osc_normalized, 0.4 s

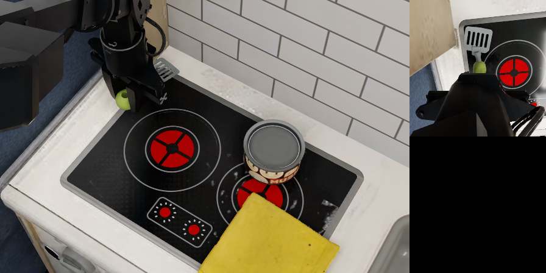R 338 119 48, 1 0 -100, -8 -100 0, 22. Camera 30 -191 635, 44 30 -84, 56 -83 0

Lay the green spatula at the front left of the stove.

[-0.103, -0.064, -0.011, -0.008, -0.019, 0.301, 0.57]
